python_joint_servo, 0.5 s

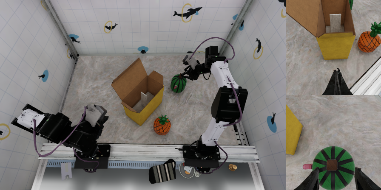R joints -2 106 91 -53 -39 -56, 429 -230 185, 34 61 -72, 87 -50 -1, 45. L joints -112 41 68 -92 -50 -60, 87 175 302, 63 -53 -58, -65 -76 0, 0. Camera -165 -14 946, 50 4 -87, 2 -100 -3
right.servo_j([-0.043, 1.851, 1.585, -0.917, -0.685, -0.978])
right.gripper.move(0.045)
left.servo_j([-1.961, 0.714, 1.189, -1.613, -0.879, -1.041])
left.gripper.move(0.000)

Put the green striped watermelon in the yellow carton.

right.servo_j([-0.001, 1.863, 1.514, -0.808, -0.652, -0.924])
right.gripper.move(0.046)
left.servo_j([-1.971, 0.720, 1.192, -1.620, -0.874, -1.061])
